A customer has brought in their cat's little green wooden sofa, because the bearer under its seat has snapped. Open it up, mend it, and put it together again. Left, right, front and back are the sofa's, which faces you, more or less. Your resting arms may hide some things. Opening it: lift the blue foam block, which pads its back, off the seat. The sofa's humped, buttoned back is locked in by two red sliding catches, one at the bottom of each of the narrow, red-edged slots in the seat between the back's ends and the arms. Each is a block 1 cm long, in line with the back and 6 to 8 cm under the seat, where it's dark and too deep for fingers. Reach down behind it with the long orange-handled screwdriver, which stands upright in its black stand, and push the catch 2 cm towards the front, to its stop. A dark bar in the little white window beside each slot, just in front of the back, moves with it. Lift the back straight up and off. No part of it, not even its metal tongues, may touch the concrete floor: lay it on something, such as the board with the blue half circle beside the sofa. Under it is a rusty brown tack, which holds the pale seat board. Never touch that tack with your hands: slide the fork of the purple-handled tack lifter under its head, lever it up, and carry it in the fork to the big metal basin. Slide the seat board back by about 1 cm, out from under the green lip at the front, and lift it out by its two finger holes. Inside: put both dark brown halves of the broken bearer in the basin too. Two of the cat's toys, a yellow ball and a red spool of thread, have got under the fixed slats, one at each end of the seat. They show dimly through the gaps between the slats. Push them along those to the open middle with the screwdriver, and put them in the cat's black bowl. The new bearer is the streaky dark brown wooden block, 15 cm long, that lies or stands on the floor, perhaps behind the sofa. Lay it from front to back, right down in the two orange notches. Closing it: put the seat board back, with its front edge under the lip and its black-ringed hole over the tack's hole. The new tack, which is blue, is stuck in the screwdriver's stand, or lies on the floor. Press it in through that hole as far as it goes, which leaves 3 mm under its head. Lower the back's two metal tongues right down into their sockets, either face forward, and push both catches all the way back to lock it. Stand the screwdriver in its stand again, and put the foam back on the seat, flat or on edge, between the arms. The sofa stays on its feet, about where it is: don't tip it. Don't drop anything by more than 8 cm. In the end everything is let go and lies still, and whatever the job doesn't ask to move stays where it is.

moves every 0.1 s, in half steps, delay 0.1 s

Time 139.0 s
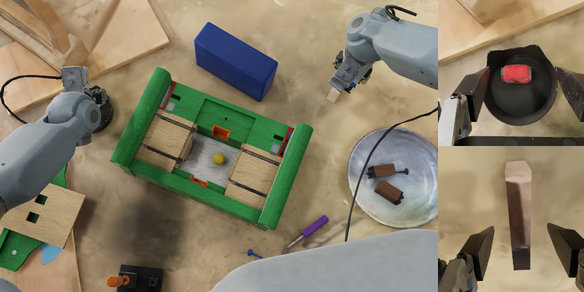C574 R585784381513598517421500561056e603645313 L412771366482582554598514511065e395659257

L624430452523538494500e463486433
L629446445515544494500e471490442
L631468435507550497500
L627478435504554501500
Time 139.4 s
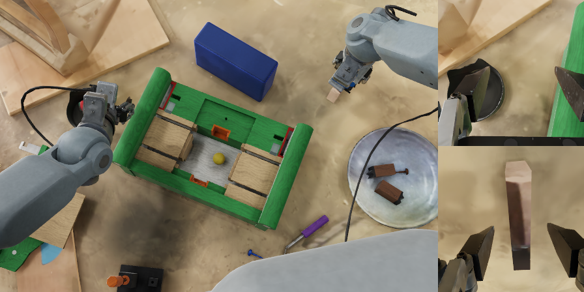C574 R585784381513598517421500561056e603645313 L436758357503573568598512483065e387654245

L622494428498556502500
L616502427493554503500
L613512432489548504500e507510507
L616522437485544506500e517524521
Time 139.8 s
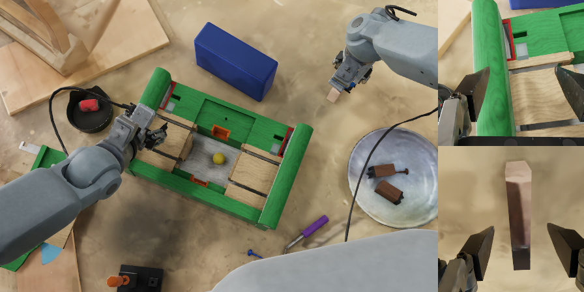C574 R585784381513598517421500561056e603645313 L460758342527575560583513446065e386652245

L621534446481532505500
L618546451477522506500
L604556463474508508500
L585560476474498510500
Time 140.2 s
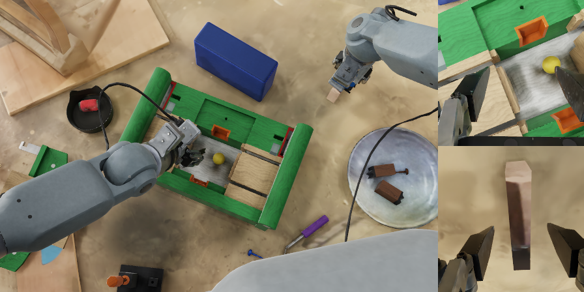C574 R585784381513598517421500561056e603645313 L484767330534585541570506429065e393659253

L562550484478496508500
L540536493485494506500e546512551
L512518502493496503500e521494534
L499504506
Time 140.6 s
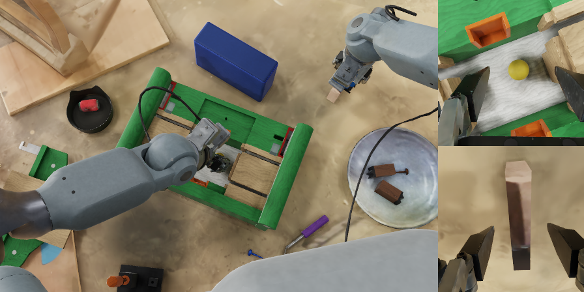C574 R585784381513598517421500561056e603645313 L496776326530591529572499431065e404666264

L495500505
hold
L497498504
L497498504
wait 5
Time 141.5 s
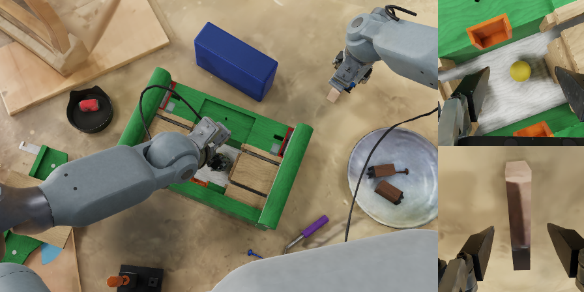C574 R585784381513598517421500561056e603645313 L496776327529591529572500430065e405666265

hold
L502518498500500500491
L502536498500502502491
L505554493500504502493
L507560493e526504525
L501560492e526504527
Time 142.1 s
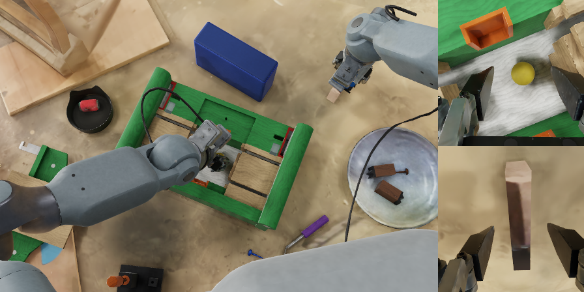C574 R585784381513598517421500561056e603645313 L497783327529591530571500430057e407667267

L496554499
L497546504
L501542496
L503524494
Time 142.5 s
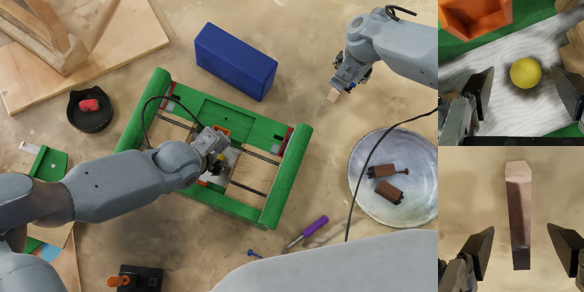C574 R585784381513598517421500561056e603645313 L496793328529591530571501429056e412669270

L503508494
L507500497
L507500497
L507500497
L507500497
L505500497
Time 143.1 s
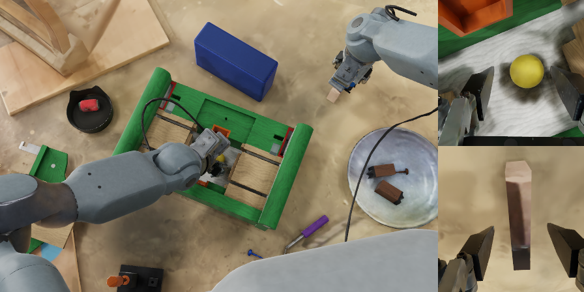C574 R585784381513598517421500561056e603645313 L496795327528591530571501429056e413670270

L505500497
L502500498
hold
hold
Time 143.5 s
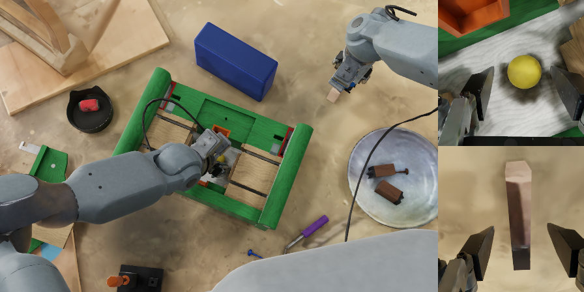C574 R585784381513598517421500561056e603645313 L496795327529591529571501429056e413670270

hold
L500500500500500500463
L500500500500500500463
L500500500500500500475
L500500500500500500489
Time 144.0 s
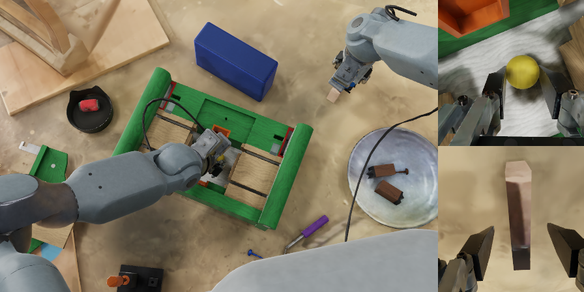C574 R585784381513598517421500561056e603645313 L497795327529591529571501429031e413670270

L500500500500500500489
L500500500500500500489
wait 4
L500478500
L500456498
L499422504
L499402506
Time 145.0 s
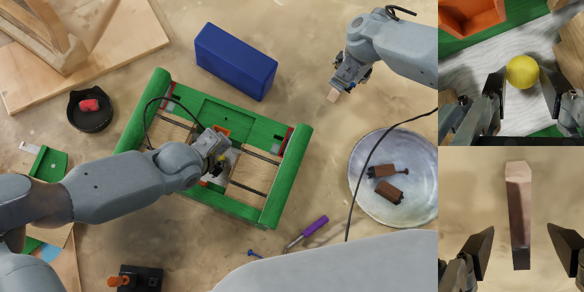C574 R585784381513598517421500561056e603645313 L496790326528591529571500429031e410667269

L492386513500498498490e456434507
L481380517500496498490e455426504
L446390533504490501490
L423402537502484500490
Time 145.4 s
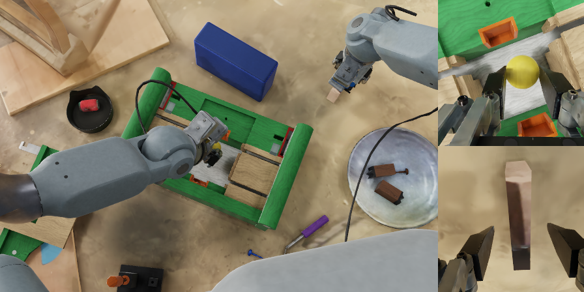C574 R585784381513598517421500561056e603645313 L493768328528591529573499432031e401656269

L396430549502478500490
L386450560504474499490e458438474
L376476558502472500490e467444480
L367488564502472502490
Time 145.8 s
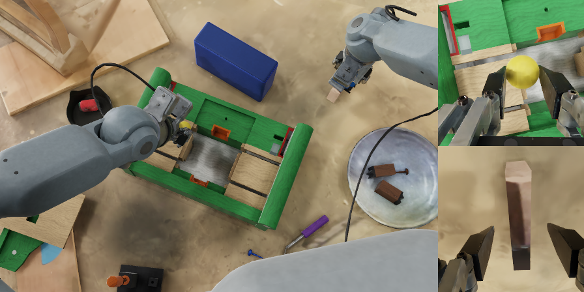C574 R585784381513598517421500561056e603645313 L473755337524591534583499444031e392645262

L366496562500472502490
L363498564502470502490
L363500564502470502490
L364504562502472500490
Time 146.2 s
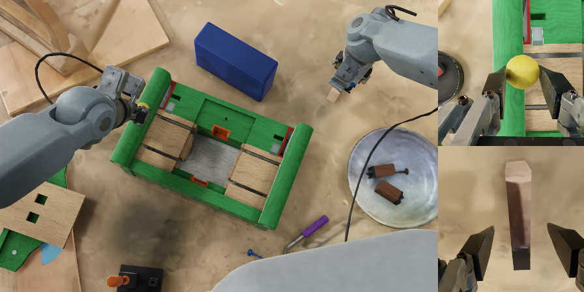C574 R585784381513598517421500561056e603645313 L448755349516591537592499461031e388640259

L366520562502472500490e503492509
L366536560502470502490e511502518
L379564552499474504490
L393584546500478502490
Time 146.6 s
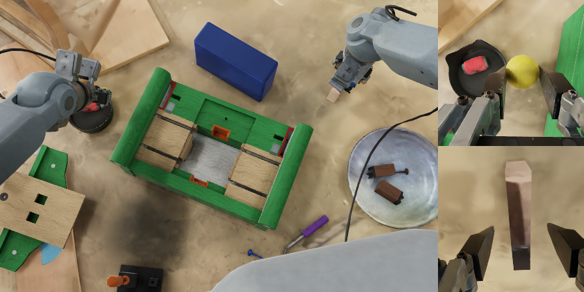C574 R585784381513598517421500561056e603645313 L423760361509591541598499480031e389641260

L409598531500482502490
L417598522499484504490
L441578514499488504490
L456554511500492502490
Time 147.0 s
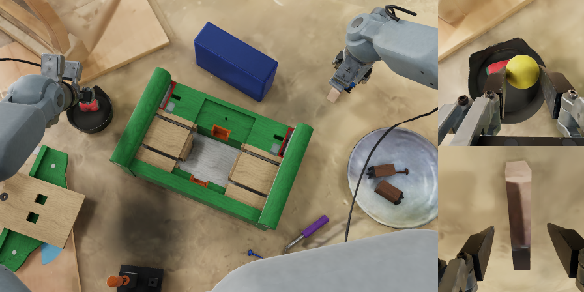C574 R585784381513598517421500561056e603645313 L409778367505591541600499490031e397650267

L473524505
L482506501
L491500503
L496500501
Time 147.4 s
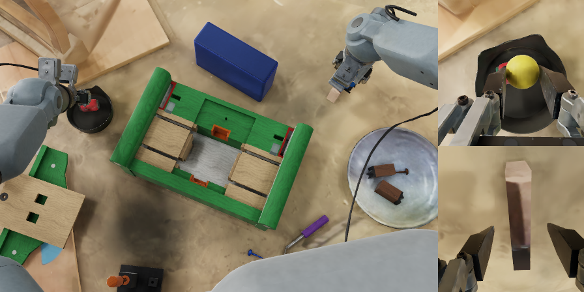C574 R585784381513598517421500561056e603645313 L405783368504591541600499493031e401655269

L496500501
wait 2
L498520502
L498542502
L499560496
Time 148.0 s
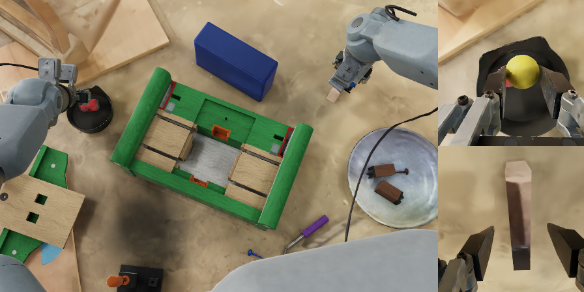C574 R585784381513598517421500561056e603645313 L405786369504591542600499493031e403656270

L490566496
L488556498
L485546495
L488542476495498503490
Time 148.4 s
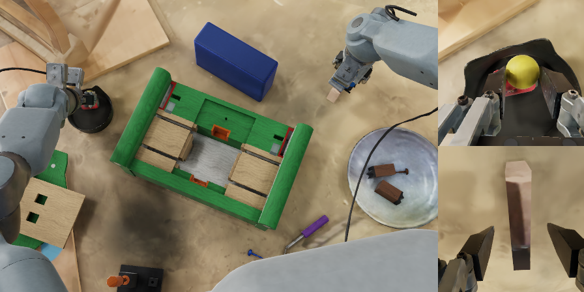C574 R585784381513598517421500561056e603645313 L406794373505590544600498493032e411664274

L490536464493500505490
L491534458491500505490
L491532458491500503490
L491532458489500502490
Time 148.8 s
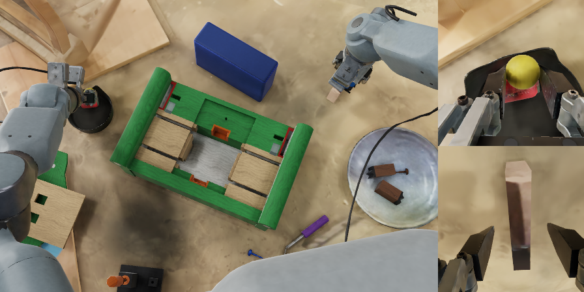C574 R585784381513598517421500561056e603645313 L406795374504589546600499493031e414665275

L491532458489500502490
L491532458491500503490
L491532458491500503490
L491532458491500503490
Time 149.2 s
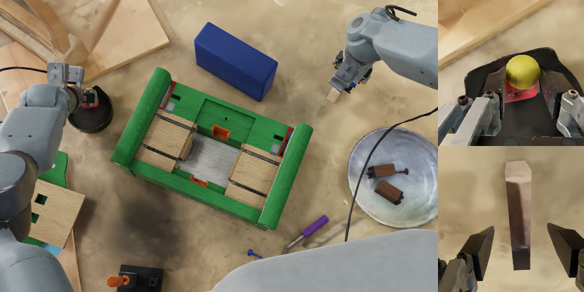C574 R585784381513598517421500561056e603645313 L406795374504589546600499493031e414666275

L491532458489500502490
L491532458489500502490
L491532458491500505490
L491532458491500505490
L500500500500500500490
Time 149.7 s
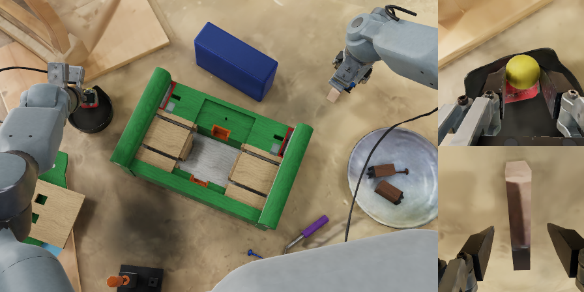C574 R585784381513598517421500561056e603645313 L406795374504589546600499493031e414666275

hold
L499494496
L499494496
L501496496e492494497
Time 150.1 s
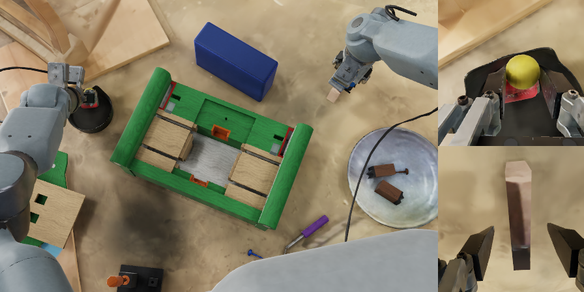C574 R585784381513598517421500561056e603645313 L406795374504589546600499493031e413665275

hold
hold
hold
hold
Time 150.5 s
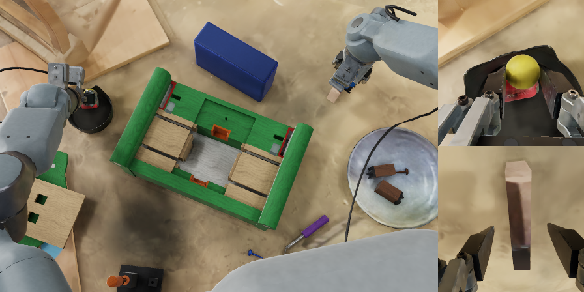C574 R585784381513598517421500561056e603645313 L406795374504589545600499493031e413665274

hold
L498498502
hold
hold
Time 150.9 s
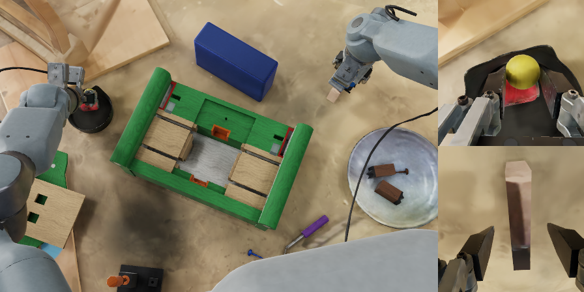C574 R585784381513598517421500561056e603645313 L406794374504589545600499493031e412664274

L498484500
L498468500
L503468480492494501490
L513478460484488499490
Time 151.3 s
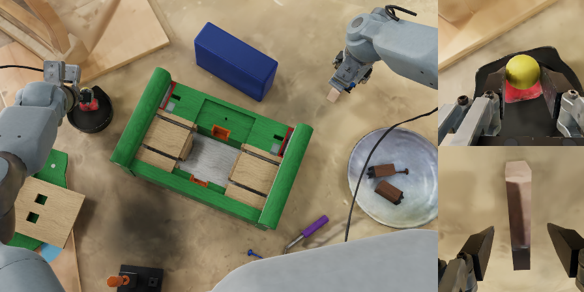C574 R585784381513598517421500561056e603645313 L404791372502590544600500495031e409662273

L524490445478486496490
L519498438476484498490
L515512450480486499490
L513526462484490499490
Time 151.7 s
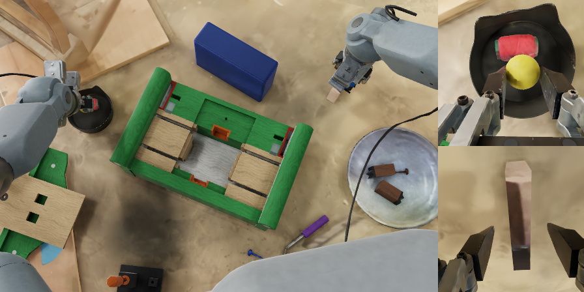C574 R585784381513598517421500561056e603645313 L406789361498596529600500507031e404658271

L506540479492494501490
L503546492
L497540495
L495532495
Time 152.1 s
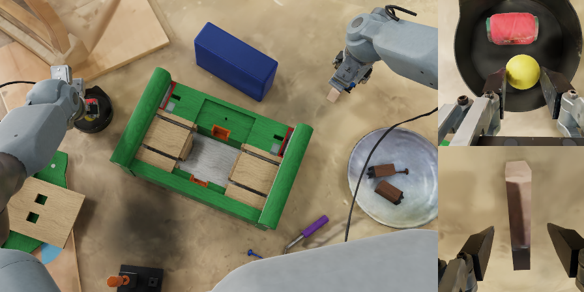C574 R585784381513598517421500561056e603645313 L407796358498597524599500510031e408661272

L496520497e516504513
L500510498e508496510
hold
L499498504
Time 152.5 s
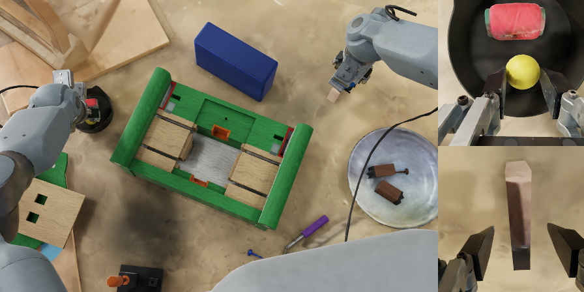C574 R585784381513598517421500561056e603645313 L407799357497597524599500510031e410663274

hold
hold
L502500502500500500514
L502500502500500500513
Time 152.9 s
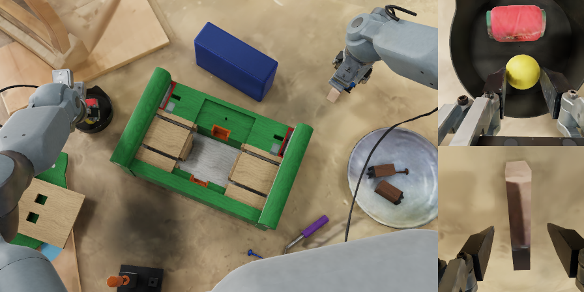C574 R585784381513598517421500561056e603645313 L406799357497597524599500510032e410663274

L502500500500500498510
hold
L496500499
L496500499
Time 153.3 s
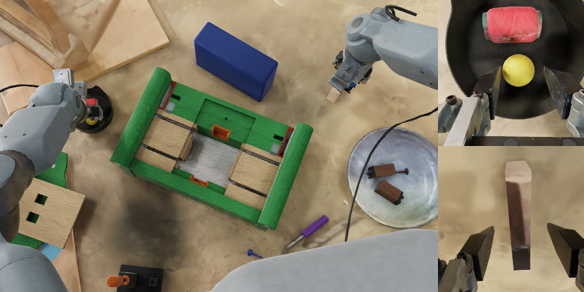C574 R585784381513598517421500561056e603645313 L407799358498597524599500510043e411663274

hold
R500516498 L498482498
R498532498 L500464498
R499546496 L504440503
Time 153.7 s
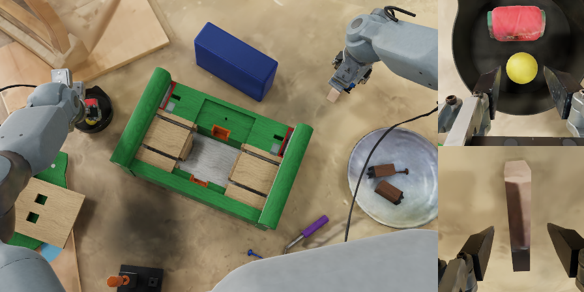C574 R584786381513598517421499561056e602647313 L406797357497597524599500511043e408661273

R500550498 L513428504
R504550499 L513438504
R504548501 L514454502
R506538501 L512478500e493472507
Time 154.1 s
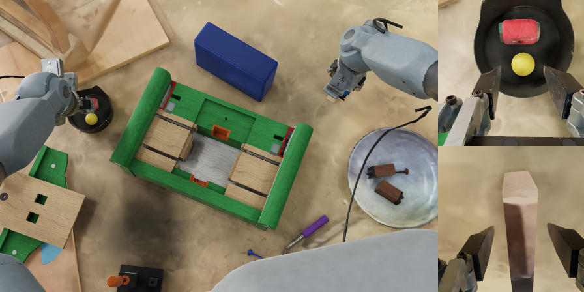C574 R584796381512598517420500560056e596654312 L406785357497597524599500511043e401653271

R506532503 L508492501e502476514
R506518503
R502506500 L506500499
L508500501
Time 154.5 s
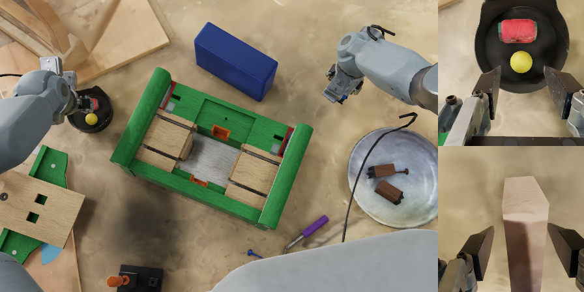C574 R584801381513598517420500560056e592659312 L406783357497597524599500511043e400649272

L508500503
L506500503
hold
hold
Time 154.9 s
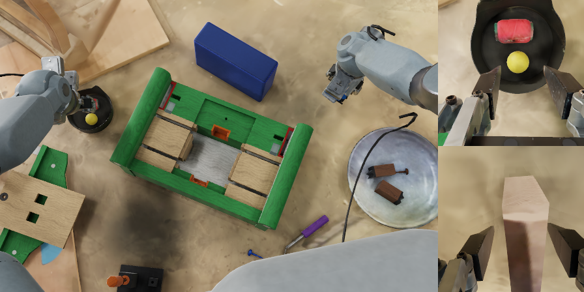C574 R584801381513598517420500561056e592659312 L407783357498597524599500510043e400649272

hold
R500500500500500498468 L491498480502490502500
R500500500500500498468 L482496462503482505500
R500500500498500500477 L472500424506468503500
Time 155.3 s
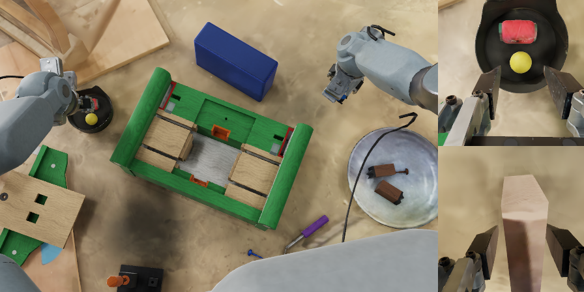C574 R584801381513598517421500561040e592659312 L405782356495597526599501516043e398649269

R498500500498500500490 L470500402508458503500
R500500500500500500490 L468502379505452505500
R500500500500500500490 L474498378508448503500
R500474500 L473498376510448504500
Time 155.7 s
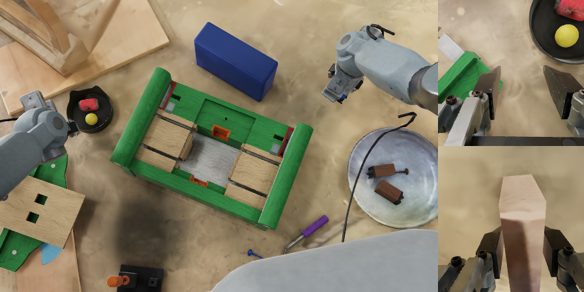C574 R584801381513598517421500561034e593658312 L395781337481594528587504548043e388648254

R500450500 L467498375507448505500
R481420495500496498490 L466498377507446505500e478508417
R455404480499492496490 L464496378509446506500e482508418
R404422457493488495490 L467498385508450503500
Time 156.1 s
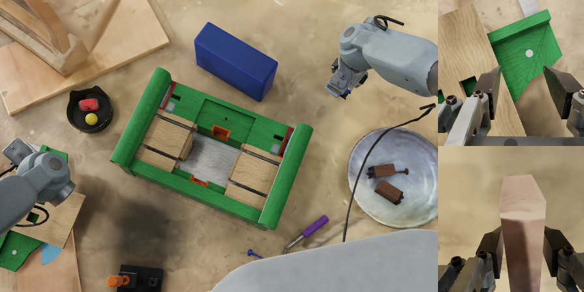C574 R583789380515597517420502561034e598650313 L385779313465590524560502580043e382647238

R372448439491484492490 L471498396506456503500
R362454430493488495490 L478496427506470503500
R370446431496494497490 L485500445502480502500
R381434437502506502490e495486505 L495500473502490502500
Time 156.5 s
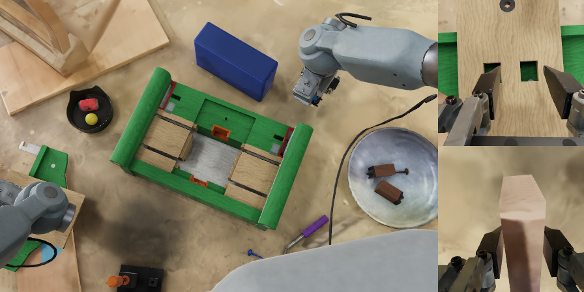C574 R561777368520597514417509555034e596641317 L379779295456588517536499593043e380646228

R379426437505514509490e502490502 L500500490
R382428431506516513490 L501500494
R387432428506516511490 L501502494
R382452419505504509490 L499502494e502506490
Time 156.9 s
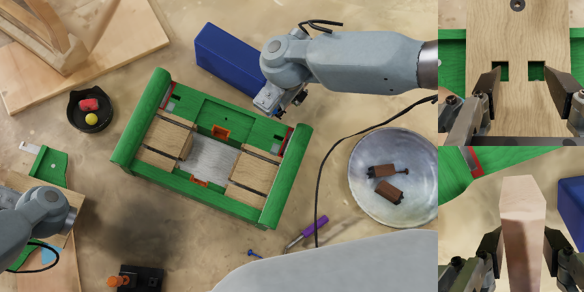C574 R538763356517597516424503565034e594639318 L379779293455588517533499594043e380646227

R373468413503492509490 L499500496e502506488
R378488408499482504490
R382502409500474502490e424538507
R384512407498470500490e416546502
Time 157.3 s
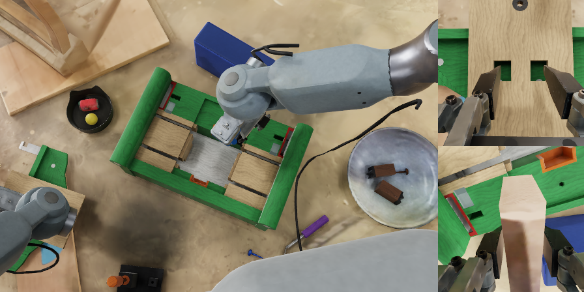C574 R514758339512597519420498560034e583640321 L379779292455588516533499594043e380647226

R387516403496472499490
R400530422498474500490
R419546437500478498490
R459556467500488498490
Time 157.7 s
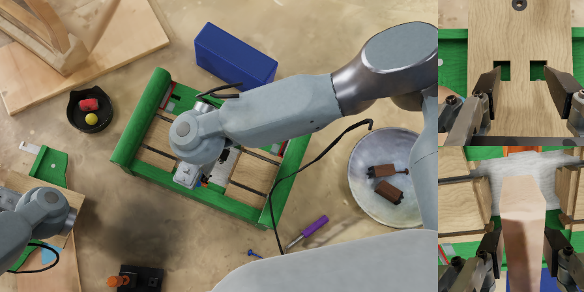C574 R491762321508598519409499542034e566649320 L379779292455588517533499594043e380647226

R483554491e488560476
R505532509e507544483
R505512497
hold
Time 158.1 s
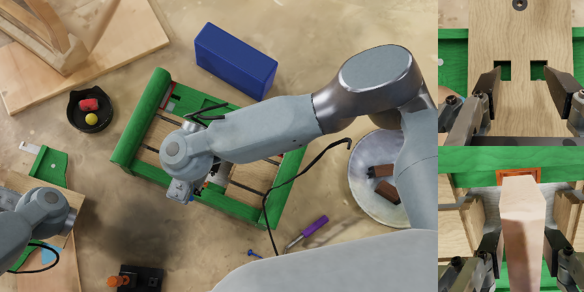C574 R488771317508598520408500539034e561657317 L379779292455588516533499594043e380647226

hold
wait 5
R502512502
R506522503
R504526503
